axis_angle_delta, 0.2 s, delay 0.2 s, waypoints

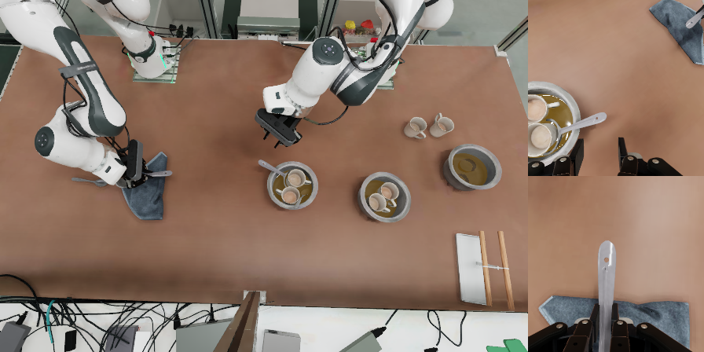R 578 -396 138, -9 33 -94, 99 10 -6, 16. L 500 40 279, 13 -31 -94, -58 -79 18, 41. Camera 881 24 1037, -32 -1 -95, -3 100 0

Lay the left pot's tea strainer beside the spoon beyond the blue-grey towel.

right position: 3.7 -14.2 -1.8; rotation: -0.78 -0.07 -0.63 7.0; gripper: 0.0
left position: 4.5 4.7 -7.4; rotation: 0.32 0.36 0.87 38.5; gripper: 4.0
